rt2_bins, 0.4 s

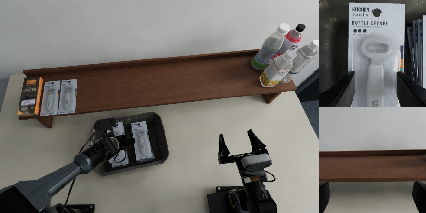R 190 -290 242, 100 6 1, 6 -100 -3, 100. L 259 142 99, 38 1 -92, 7 -100 2, 46. Camera -3 9 902, 45 -7 -89, -11 -99 2

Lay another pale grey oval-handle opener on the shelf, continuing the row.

0 128 128 128 128 128 128 0 150 141 185 125 124 127 156
